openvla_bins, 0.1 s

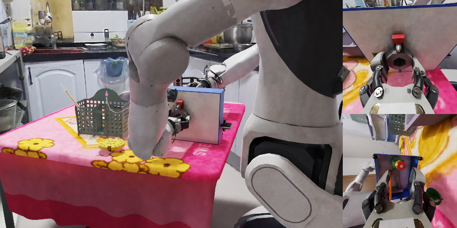R 36 -54 1224, -69 42 -59, 4 84 54, 52. L 28 12 1069, 37 -26 89, 93 10 -35, 61. Camera 395, 0 -96 -28

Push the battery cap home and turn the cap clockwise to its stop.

134 128 129 142 127 126 108 128 128 128 128 128 128 41
